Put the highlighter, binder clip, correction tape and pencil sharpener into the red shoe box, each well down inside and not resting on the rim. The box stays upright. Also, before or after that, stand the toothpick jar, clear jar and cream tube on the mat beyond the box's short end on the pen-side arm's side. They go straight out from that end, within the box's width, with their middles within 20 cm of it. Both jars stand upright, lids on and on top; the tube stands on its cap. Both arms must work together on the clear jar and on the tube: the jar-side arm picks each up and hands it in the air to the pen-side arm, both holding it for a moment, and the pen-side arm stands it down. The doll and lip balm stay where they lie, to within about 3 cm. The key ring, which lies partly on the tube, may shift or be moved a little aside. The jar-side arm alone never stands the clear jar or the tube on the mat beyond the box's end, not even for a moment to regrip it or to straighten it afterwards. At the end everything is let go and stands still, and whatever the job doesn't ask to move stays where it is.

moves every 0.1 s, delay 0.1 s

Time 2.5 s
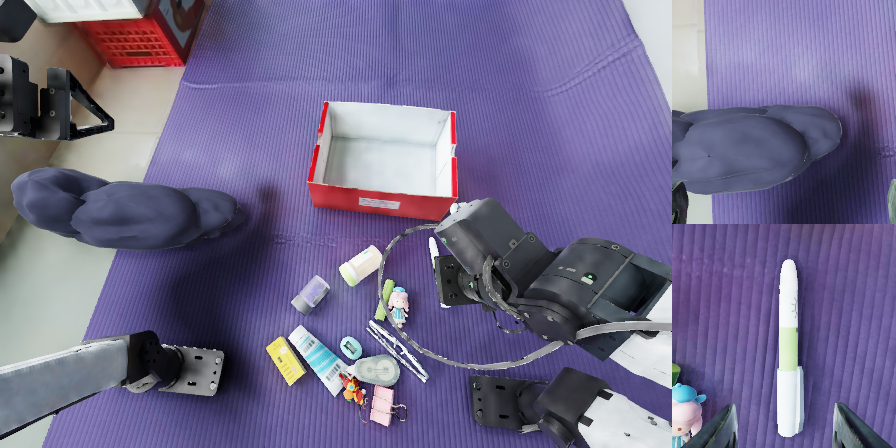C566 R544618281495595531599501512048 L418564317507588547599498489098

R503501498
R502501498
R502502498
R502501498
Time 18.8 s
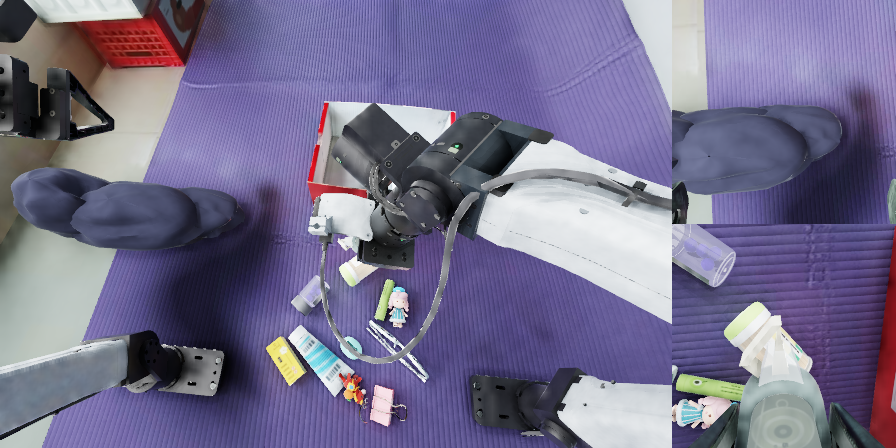C566 R508605292479598508508494599043 L418564317507588547599498489098

R502484585508503509490
R501489588510503509490
R498491593512503511490
R498506592514504511490
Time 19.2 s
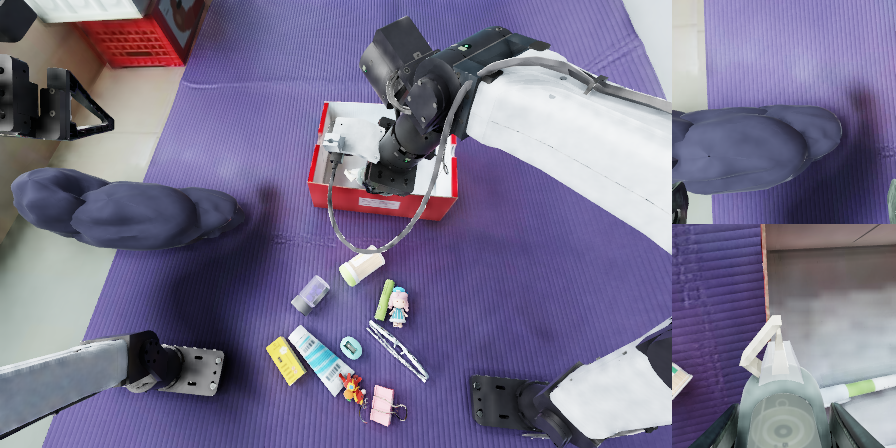C566 R511602321475595517518487598043 L418564317507588547599498489098

R499518590515505511490
R499536574514504510490
R498546562513504509490
R497546540509501507490
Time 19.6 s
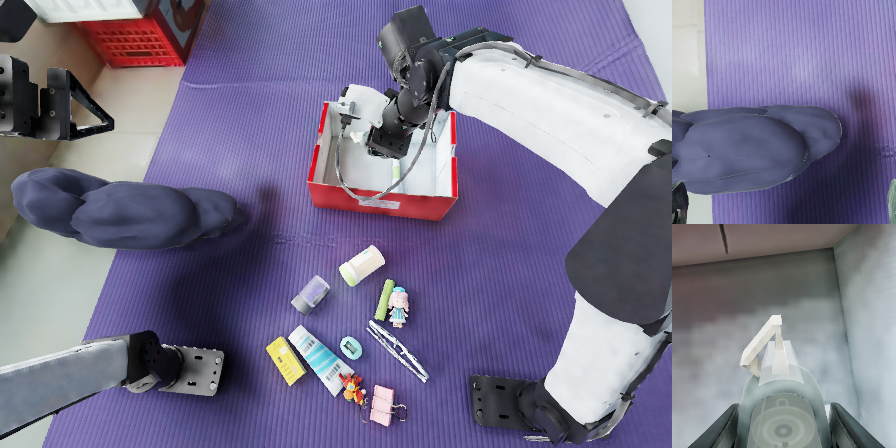C566 R514614345471591529528479594044 L418564317507588547599498489098

R497545524505499505490
R498531511501498503490
R498519503500498502490
R498506502501498502490
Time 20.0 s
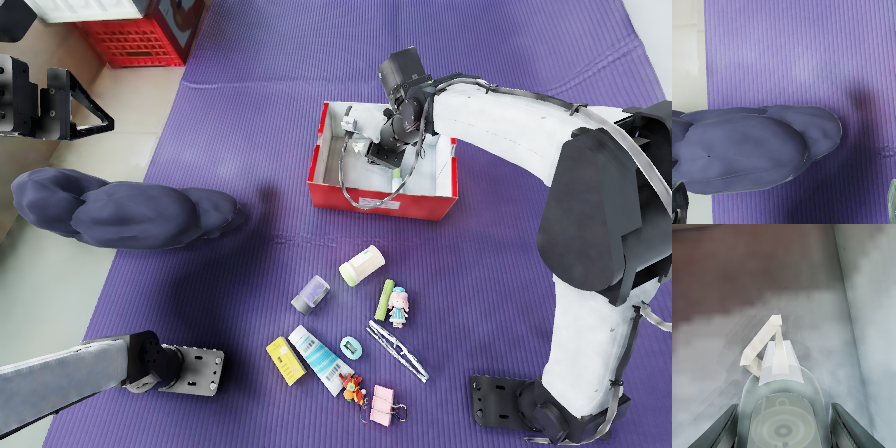C566 R515629350471591530530479593044 L418564317507588547599498489098

R498501502501498503490
R498499503501498503490
R498498503501498503490
R498498502501498502490
